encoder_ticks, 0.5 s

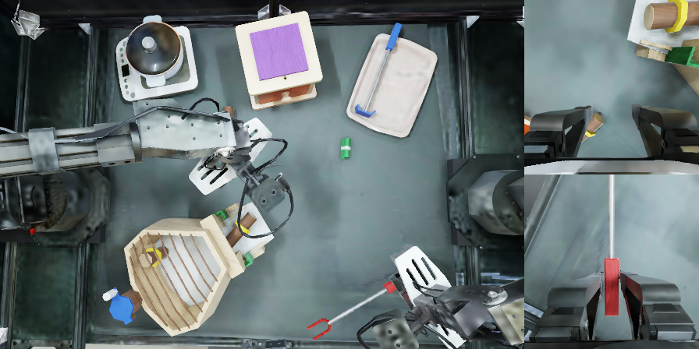R joints 30 -17 40 0 53 1, -148 -222 127, -11 18 -98, 87 50 0, 15. L joints 12 14 7 -4 70 59, 75 84 104, -8 4 -100, -68 73 8, 45. Camera -1 5 702, 9 3 -100, 0 -100 -3
2392,1860,2503,2043,2656,2061,15,2183,2209,2130,2006,2850,2719,45

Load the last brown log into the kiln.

2392,1860,2503,2043,2656,2061,0,2276,2200,2168,1941,2824,3076,46
